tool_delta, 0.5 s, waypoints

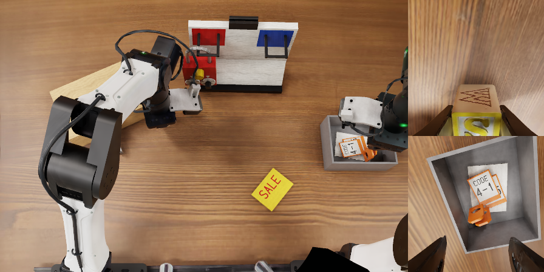R 347 767 269, 0 100 0, 26 0 97, 49. L -111 885 355, -1 100 1, 22 1 -98, 30. Camera 910, -1 94 33, 100 1 0

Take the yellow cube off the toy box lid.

R500500500500500500501 L501504501500500501520
